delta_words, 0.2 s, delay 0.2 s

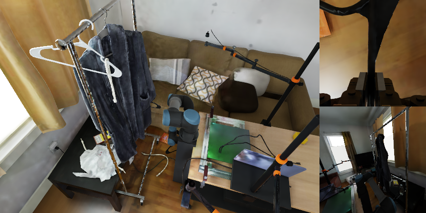R 155 1748 1146, 9 99 9, 75 -1 -66, 7. Camera 1932, 0 72 70, 100 0 0

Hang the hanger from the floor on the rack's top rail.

R left 4 up 41 near 10 tipnear 2 cw 2 tipleft 2 close 6
